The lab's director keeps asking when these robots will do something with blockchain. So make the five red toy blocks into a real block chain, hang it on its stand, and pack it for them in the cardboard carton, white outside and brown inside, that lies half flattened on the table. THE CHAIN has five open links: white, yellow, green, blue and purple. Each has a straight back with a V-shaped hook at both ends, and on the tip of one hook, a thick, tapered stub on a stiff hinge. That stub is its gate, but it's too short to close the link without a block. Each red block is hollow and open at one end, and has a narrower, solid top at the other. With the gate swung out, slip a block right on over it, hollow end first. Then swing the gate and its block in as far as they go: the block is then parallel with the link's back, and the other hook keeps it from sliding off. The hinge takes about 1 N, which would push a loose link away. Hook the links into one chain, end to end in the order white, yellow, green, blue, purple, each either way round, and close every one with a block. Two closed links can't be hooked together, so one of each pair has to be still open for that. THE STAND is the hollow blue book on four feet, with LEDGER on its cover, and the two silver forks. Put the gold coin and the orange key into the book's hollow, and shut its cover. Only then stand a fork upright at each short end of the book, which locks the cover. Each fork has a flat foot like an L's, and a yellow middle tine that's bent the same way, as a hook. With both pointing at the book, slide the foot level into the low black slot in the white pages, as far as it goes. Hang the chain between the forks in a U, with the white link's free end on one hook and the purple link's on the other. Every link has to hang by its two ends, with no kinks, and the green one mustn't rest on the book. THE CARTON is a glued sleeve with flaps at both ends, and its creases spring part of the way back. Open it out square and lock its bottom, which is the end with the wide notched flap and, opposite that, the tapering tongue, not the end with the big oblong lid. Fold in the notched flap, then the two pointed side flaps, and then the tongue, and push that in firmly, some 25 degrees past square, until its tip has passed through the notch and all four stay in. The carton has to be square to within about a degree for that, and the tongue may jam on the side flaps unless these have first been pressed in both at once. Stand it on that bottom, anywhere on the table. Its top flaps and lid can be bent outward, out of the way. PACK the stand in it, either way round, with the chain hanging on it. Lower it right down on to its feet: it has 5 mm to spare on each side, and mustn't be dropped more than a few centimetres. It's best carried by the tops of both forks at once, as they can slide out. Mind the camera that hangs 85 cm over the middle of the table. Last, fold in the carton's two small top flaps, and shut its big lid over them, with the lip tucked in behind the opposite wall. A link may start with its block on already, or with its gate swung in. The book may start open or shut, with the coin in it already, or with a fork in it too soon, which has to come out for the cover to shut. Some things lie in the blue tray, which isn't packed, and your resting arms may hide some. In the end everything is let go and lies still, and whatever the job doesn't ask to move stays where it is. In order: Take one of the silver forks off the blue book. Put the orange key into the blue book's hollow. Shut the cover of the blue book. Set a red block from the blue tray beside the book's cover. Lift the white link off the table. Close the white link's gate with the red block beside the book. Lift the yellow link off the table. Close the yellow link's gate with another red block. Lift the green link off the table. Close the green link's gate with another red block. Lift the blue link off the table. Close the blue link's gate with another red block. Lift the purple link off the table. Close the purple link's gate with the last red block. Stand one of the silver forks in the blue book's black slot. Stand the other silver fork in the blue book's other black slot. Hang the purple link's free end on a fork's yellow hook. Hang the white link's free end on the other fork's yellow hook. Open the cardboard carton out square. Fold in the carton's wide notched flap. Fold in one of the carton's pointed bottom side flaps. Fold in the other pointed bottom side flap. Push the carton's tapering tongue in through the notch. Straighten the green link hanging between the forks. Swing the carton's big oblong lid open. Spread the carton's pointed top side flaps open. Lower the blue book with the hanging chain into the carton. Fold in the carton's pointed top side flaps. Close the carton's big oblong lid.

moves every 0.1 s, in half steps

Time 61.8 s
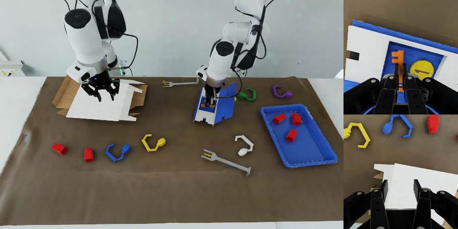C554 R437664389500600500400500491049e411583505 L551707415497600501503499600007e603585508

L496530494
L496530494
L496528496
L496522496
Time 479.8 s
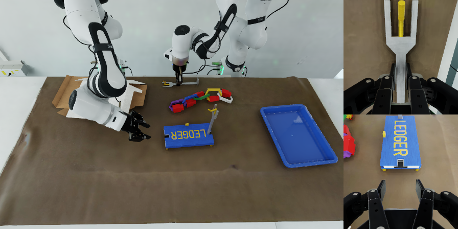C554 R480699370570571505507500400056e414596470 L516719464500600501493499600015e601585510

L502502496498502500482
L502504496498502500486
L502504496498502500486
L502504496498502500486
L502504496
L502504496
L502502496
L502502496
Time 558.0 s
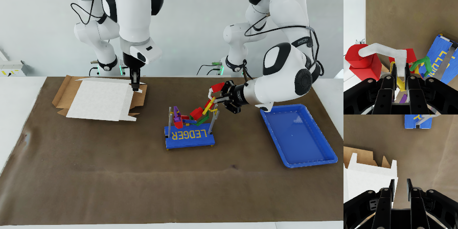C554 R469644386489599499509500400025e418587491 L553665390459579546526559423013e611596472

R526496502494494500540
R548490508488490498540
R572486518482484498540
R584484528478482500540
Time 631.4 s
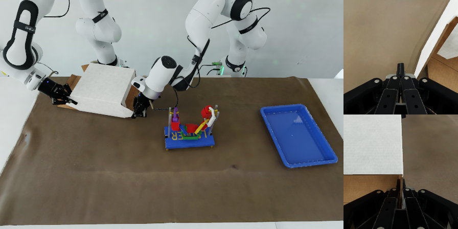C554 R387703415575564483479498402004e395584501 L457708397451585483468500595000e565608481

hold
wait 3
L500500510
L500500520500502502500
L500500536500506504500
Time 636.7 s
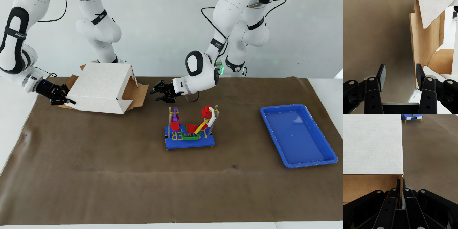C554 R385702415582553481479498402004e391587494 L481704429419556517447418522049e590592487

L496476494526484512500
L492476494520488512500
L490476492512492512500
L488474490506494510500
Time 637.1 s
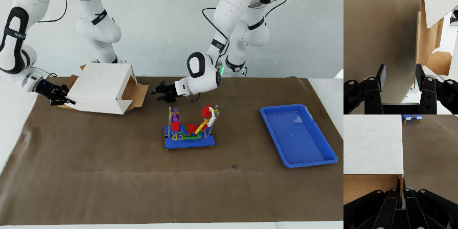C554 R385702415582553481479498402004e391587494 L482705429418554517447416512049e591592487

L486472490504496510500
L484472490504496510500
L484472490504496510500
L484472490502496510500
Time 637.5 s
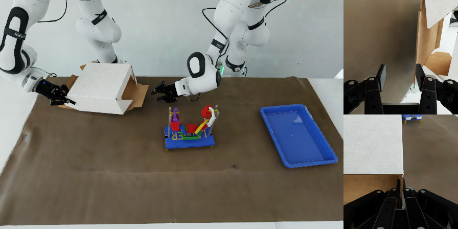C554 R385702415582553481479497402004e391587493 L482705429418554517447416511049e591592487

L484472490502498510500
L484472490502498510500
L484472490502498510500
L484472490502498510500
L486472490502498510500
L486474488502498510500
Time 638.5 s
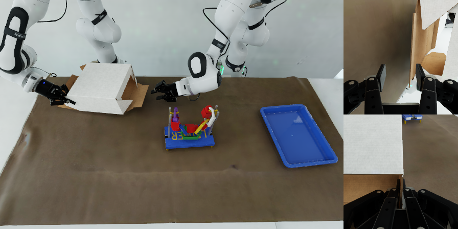C554 R385702415582553481479497402004e391587493 L482703429416552518449414509049e591592487

L488490492
L488490492
L488490492
L488490492
L488490492
L490490494
L492494496
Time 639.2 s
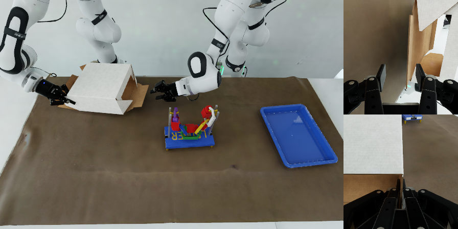C554 R385702415582553481479497402004e391587493 L481701428415550517450414509049e591592487

L496498498
hold
hold
hold
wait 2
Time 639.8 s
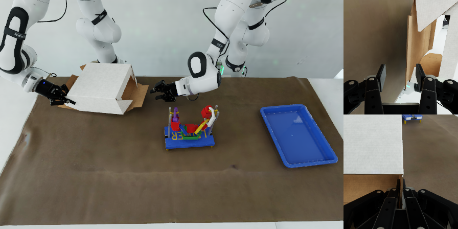C554 R385702415582553481479497402004e391587493 L481701428415550517451414509049e591592487

hold
hold
hold
L486510500
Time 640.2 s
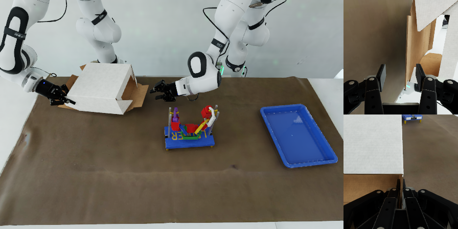C554 R385702415582553481479497402004e391587493 L480701428415550517451413509049e591592487

L474518504
L458528506
L446540506
L442548502
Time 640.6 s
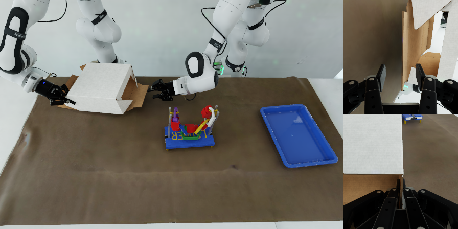C554 R385702415582553481479497402004e391587493 L476701430414548518453412509049e590593486

L440554500
L444552498
L450548496
L464538494
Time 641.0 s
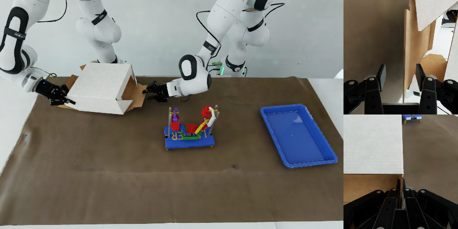C554 R385702415582553481479497402004e391587493 L470706431414548518453412509049e586596482

L468534494496498496500
L472530496496498496500
L476528496498498494500
L482526496498498494500
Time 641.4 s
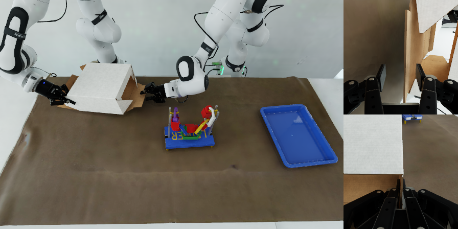C554 R385702415582553481479497402004e391587494 L467707431414548518453412510049e584597480

L486524496498498494500
R506500498502500510497 L488524494498498494500
R512502498504500520497 L490522496498498494500
R512502498504500520497 L490522496498498494500
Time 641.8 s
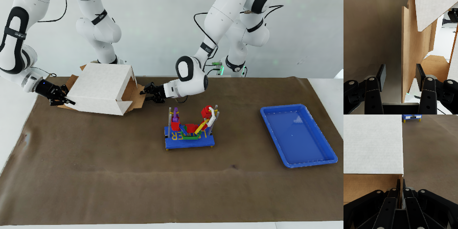C554 R385703414581555480478497402004e392586494 L467707431414548518453412510049e584598480

R518502500506498528497 L490522496498498494500
R522504506508498532497 L490522496
R520502510508498528497 L490522496
R518502514506498520497 L490520498500498496460
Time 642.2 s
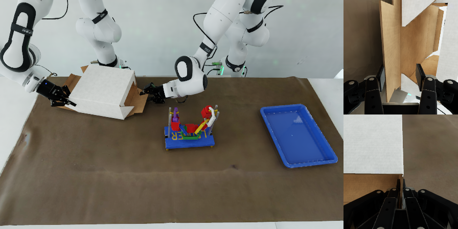C554 R386703412575563482479497402004e394585498 L466709431415550517451413510048e583598480

R512502516504500514497 L492512498500500498460
R508504518504500510497 L494506496500500500460
R506506518504500510497 L498500494500500500468
R506506518504498510497 L498496494500500500485
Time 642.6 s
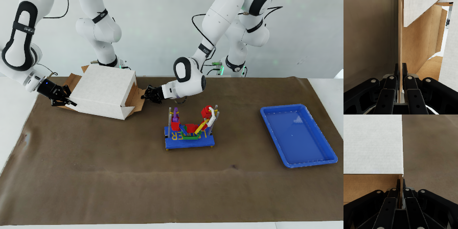C554 R387702412575564482479497402004e395585499 L466711431415550517451414510005e582599479

R506504516502498510497 L500496496500500500492
R506504516502498510497 L500496496
R506504516502498510497 L500496496
R506504516502498510497 L500496496
R506504516502498510497 L500496496
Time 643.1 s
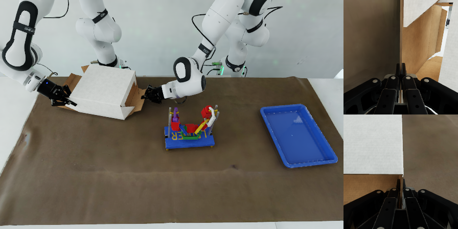C554 R387703413574565482479497402004e395585500 L465711431415550517451414510003e582599479

R506504516504498508497 L500496496
R508502514 L500496496
R508500510 L500496496
R510502508 L502496496
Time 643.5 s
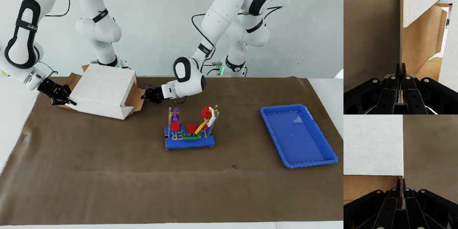C554 R386703414572568482479497402004e396584502 L465711431415550517451414510003e582599479

R510504508 L502496496
R510504508 L502496496
R510504508 L502496496
R510504508 L502496496
R510502506 L502496498
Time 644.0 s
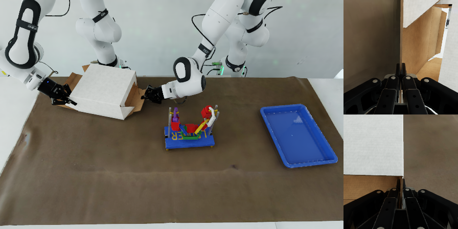C554 R386703414571568482479497402004e396584502 L465711431415550517451414510003e582599479

R510502506
R510502506
R510502506
R510502504 L496492500498500492496
R510502504 L492488502496500482496
R510500504 L486480504494498468496
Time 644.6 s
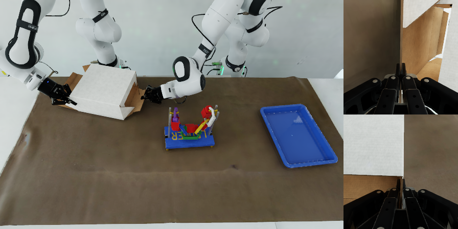C554 R386703414571568483479497402004e396584502 L465710430418554517447416511004e582599480

R510500504 L482476508492498458496
R512498502 L476470512490498454496
R512498502 L474470514490496452496
R512498502 L474474516490496454496
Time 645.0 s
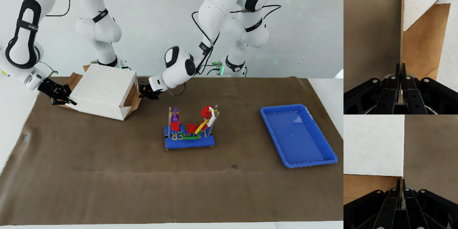C554 R386703414571568483479497402004e396584502 L463707430434574514428433516004e580597485

R512498502 L472476516490496454496
R512498502 L474478514492496462496
R512498502 L476480514494496466496
R512498502 L484486510498498480496
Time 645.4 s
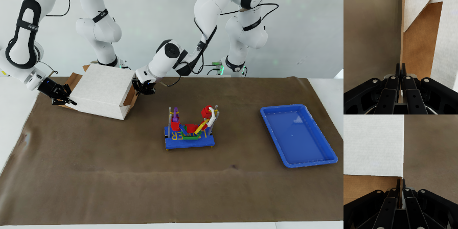C554 R386703414571568483479497402004e396584502 L460704432451587509415451517004e577597488

R512498502 L488492506500500490496
R512498502 L492498504500500496520
R512498502 L492500504500500498520
R510498502 L492502504500500498519
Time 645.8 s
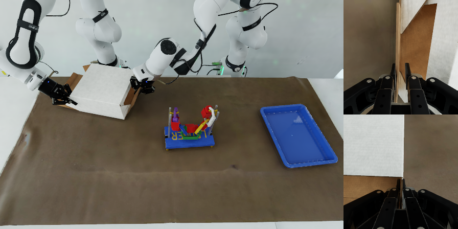C554 R387703414571568484480498402004e396584502 L459702432453588509414452517020e576597489

R506498500 L496506504500500498507
L500510506
L500510506
L500510506
L500510506
L500510506
L498510506
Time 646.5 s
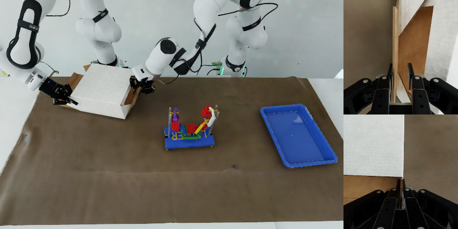C554 R388703415572568484480498402004e396584502 L459702432453588508414453517023e576597489

L498510506
L506496504
R498500496 L512482502
R496500496 L520464500
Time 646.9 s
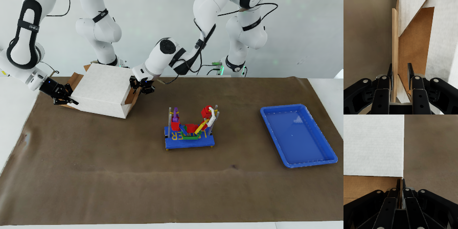C554 R388703415572568484480499402004e396584502 L459702432454588508413453517023e576597489

R496500496 L530448498502502502500
R496500496 L536442502504502512540
R494500494 L540440506506502520540
R492500494 L540454512508504532540
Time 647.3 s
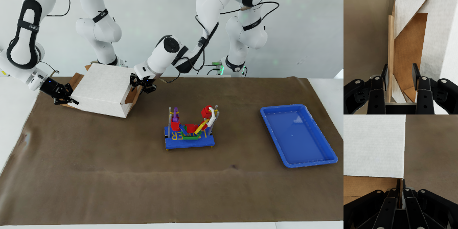C554 R389703415573567485481499402004e396584502 L459696429448585509416447515044e579596490

R492502492 L544472522508504538540
R492502492 L546486526508504542536
R492502492 L546496526506504544523
R492502492 L544498524504502546510
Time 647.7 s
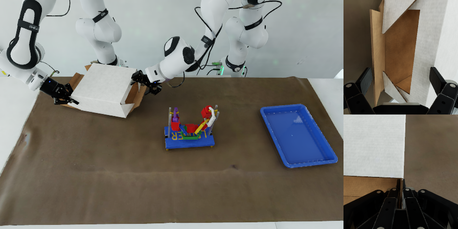C554 R389703415573567485481499402004e396584502 L461694431431570515431429512087e583594490

R492502492 L544496524504502548500
R492502492 L538494526504502546500
R492502492 L534492526504504544500
R492502492 L522492526502502536500
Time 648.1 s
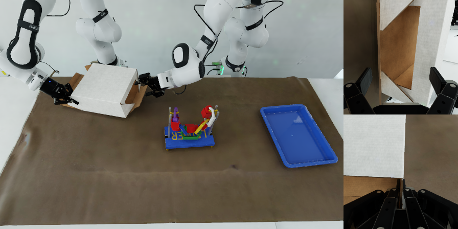C554 R389703415573567485480499402004e396584502 L463695432417552517448415508087e585594488

R492502492 L512496524500502528500
R494500494 L504498522500502520500
R494500494 L498502520498502514500
R496500496 L494506514498500510500
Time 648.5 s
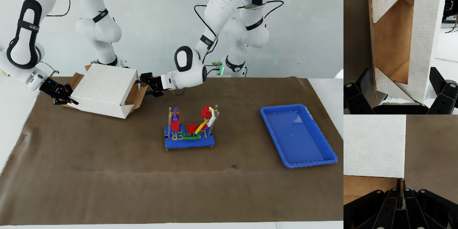C554 R388703415572568484480499402004e396584502 L463695434413545518455411507087e585594488

R496500496 L492510512498500508500
R498500496 L492512508498500508500
R498500496 L494508504496500506500
R498498496 L496506500496500506500
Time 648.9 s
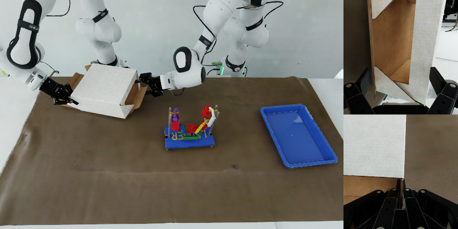C554 R388703415572568484480499402004e396584502 L461696436412544519456410507087e584594487

R498498496 L498502498496500506500
R498498496 L500500498496500506500
R498498496 L500500498496500506500
R498498496 L500502500496500506500
R498498496 L502502500496500506500
R498500496 L502502500496500506500
R498500496 L502502500496500506500
L502502500496500506500
L502502500496500506500
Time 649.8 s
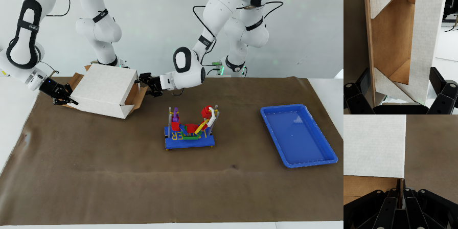C554 R388703415572568484480498402004e396584502 L461696435412544518457410508087e584595487

hold
hold
L504500502
L504498502
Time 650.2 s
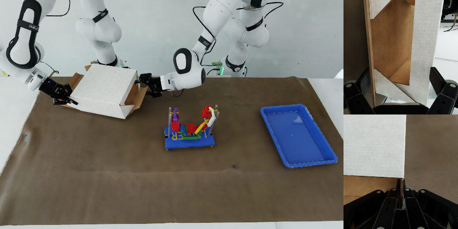C554 R388703415572568484480498402004e396584502 L461696435411542518459409509087e584595486

L504500504
L504500504
L504500504
L504500504
L504500504
L504500504
L504498504
L502498504
L502498502
L502496502
L502496502
L502496502
L502496502
L502496502
L502496502
L502496502
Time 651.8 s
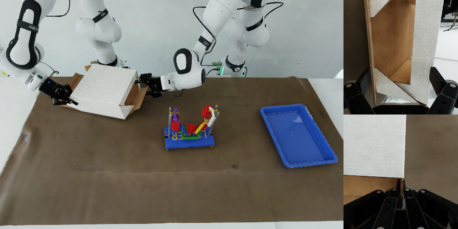C554 R388703414572567484480498402004e396584502 L461696435411542518459409509087e584595486

L502496502
L502496502
L502496502
L502496502
L502496502
L502496502
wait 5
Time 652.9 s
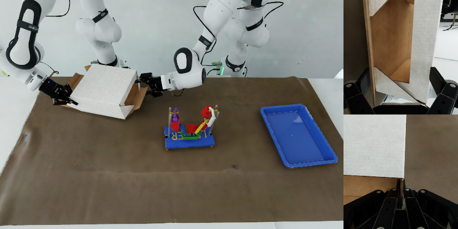C554 R388703414572567484480498402004e396584502 L461696436411542518459409509087e585595486

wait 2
R500500502496500500497 L500500490
R500500504492500502497 L500498482500502498500
R502500504494502502497 L500494466500504496500
R502500504 L500490452500506494500
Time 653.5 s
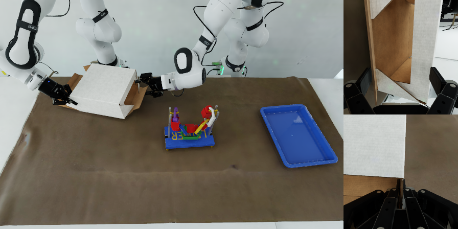C554 R387703414572567483481496402004e396584502 L462696435412543518458410510087e585595486

R506500504 L498490452502506494500
R506500504 L496492452502504496500
R506500504 L494498458504504496500
R506500504 L492504462504506494500
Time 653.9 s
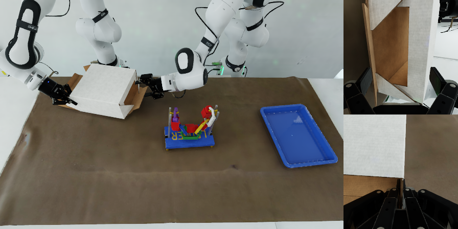C554 R387703414572567483480496402004e396584502 L463693430412544519457410512087e585595486

R506500504 L490506462504506494500
R506500506 L488508462504504494500
R506500504 L488512462504504496500
R506500504 L488516462504504494500
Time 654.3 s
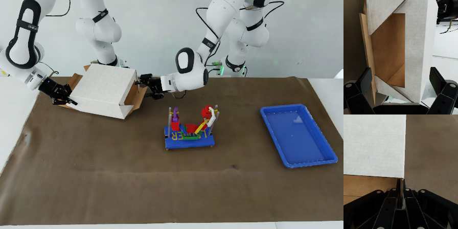C554 R387703414572567482480495402004e396584503 L463691428413545520457411512087e585595485

R506500504 L488516462504506494500
R506500504 L488518466504504496500
R506500504 L488520470506504496500
R506500504 L490522476506502496500
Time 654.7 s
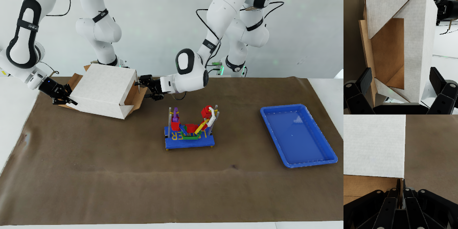C554 R387703414571567481479495402004e396584503 L463690426413545521457411513087e585595484

R506500504 L490522478504502496500
R506500504 L490520478504502496500
R506500502 L490520478504502496500
R504500502 L490520478504502496500
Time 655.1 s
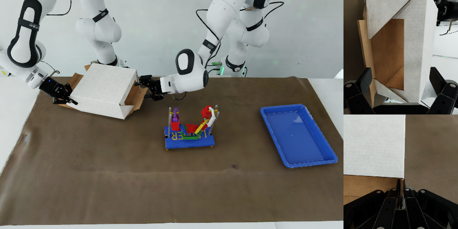C554 R387703415571568480479494402004e396584504 L463691426413545521457411513087e585595484

R504500500 L490520480504502496500
L490520480504502496500
L490518480
L490514482
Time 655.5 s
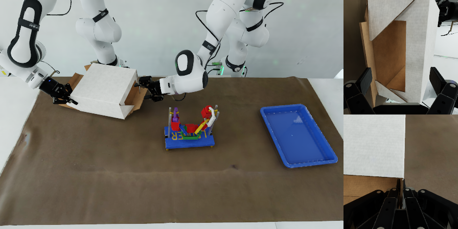C554 R387703415571568480479494402004e396584504 L462692425414546521456411512087e585596483

L492512484
L494510486
L494510486
L494512488
L494512488
L494512488
L494512488
L494512488
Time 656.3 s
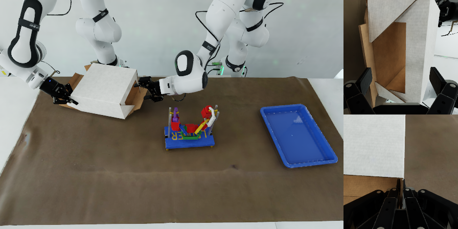C554 R388703415571568481479494402004e396584504 L462692425414546522456411512087e584596482

L494510488
L494508490
L496504494
hold
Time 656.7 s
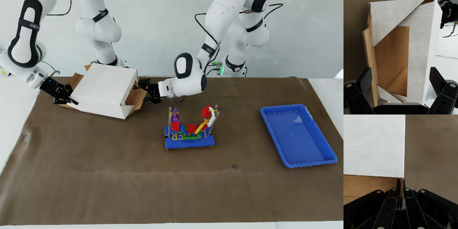C554 R388703415571568481479495402004e397584504 L461693423414546523455411511087e583598481

hold
L500496502
L500496502
L500496504
L500498504
L500498504
L500498504
L500498504
L500498504
L500498504
L500498504
L500498504
L500498504
L500498504
L500498504
L492502506
L486506510
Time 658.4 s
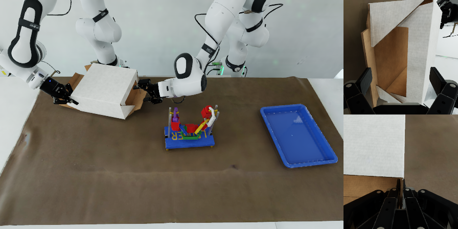C554 R388703415571568481479495402004e397584504 L461693423414546523455411511087e583598481

L474502512500500502500
L466500514500500504500
L456496512502498506500
R496500498 L454494506502496506500
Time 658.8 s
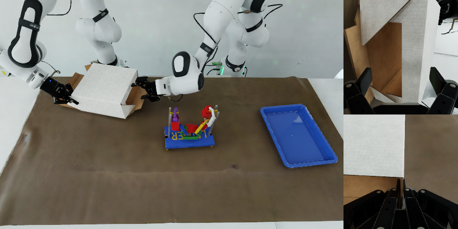C554 R388703415572567482479495402004e397584504 L458692426414545525457411512087e582598481

R494500498 L452494498502494508500
R494500498 L450494494502494508500
R494500498 L450498494502494508500
R494500498 L448500494500494508500
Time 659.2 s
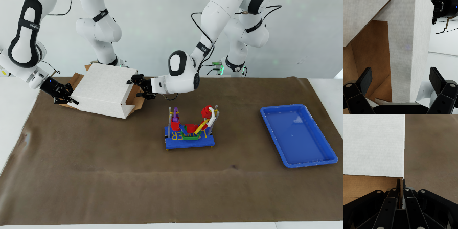C554 R388703415572567482479495402004e397584504 L452690428413542526460409511087e580599480

R494500498 L446502494500494508500
R494500498 L446504492500492508500
R494500498 L446508492500492508500
R496500498 L446512492498492508500
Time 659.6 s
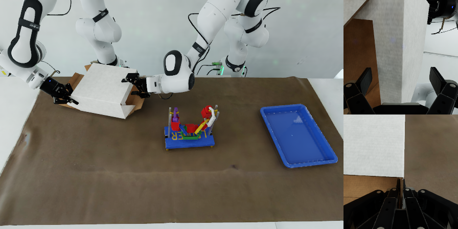C554 R388703415572567482479495402004e397584504 L446688430411538527463408508087e578601479

R496502498 L446514492496494508500
L446516492496494508500
L446516490496494506500
L450516490494494506500
